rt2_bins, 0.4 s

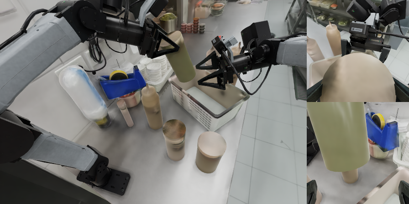R 351 11 239, -18 95 -24, 98 17 -6, 97. L 309 101 370, 43 -79 -43, -88 -48 1, 66. Camera -80 4 549, 63 31 -71, 29 -95 -15

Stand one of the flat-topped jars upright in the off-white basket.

0 162 105 125 130 125 91 1 147 112 136 147 136 132 188
